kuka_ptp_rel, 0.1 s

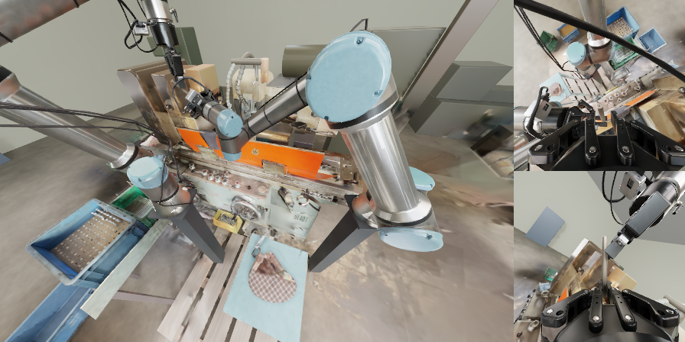R joints 157 -51 89 -219 -114 143, 304 326 665, 74 67 0, 54 -59 60, 12. L joints 54 -112 93 -64 -96 13, 286 355 731, -15 -2 -99, 74 66 -12, 36. Camera -337 0 881, 70 8 -71, 7 -100 -4

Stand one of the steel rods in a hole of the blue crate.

R: PTP_REL {A1 -0.01, A2 -0.16, A3 0.08, A4 0.31, A5 0.04, A6 9.03}
R: GRIP(0.0)
L: PTP_REL {A1 -0.71, A2 0.14, A3 -0.18, A4 -0.23, A5 0.58, A6 -0.81}
L: GRIP(36.2)
